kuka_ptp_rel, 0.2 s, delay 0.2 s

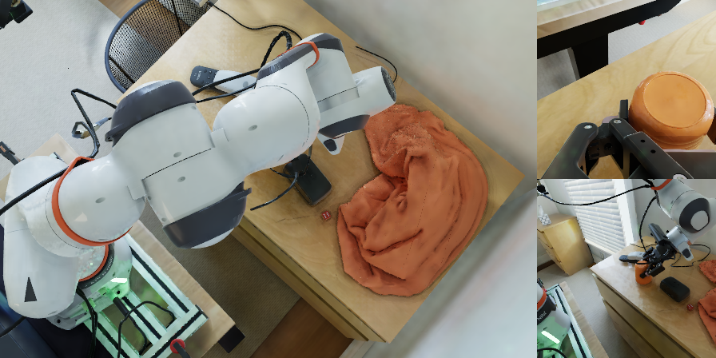R joints -38 37 25 -110 3 96 16, 395 -43 58, -66 43 -62, 52 85 5, 67. Camera 163 -351 1281, 17 17 -97, 72 -69 0

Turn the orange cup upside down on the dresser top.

PTP_REL {A1 0.09, A2 0.08, A3 -0.06, A4 0.03, A5 0.02, A6 0.11, A7 0.00}
GRIP(26.4)
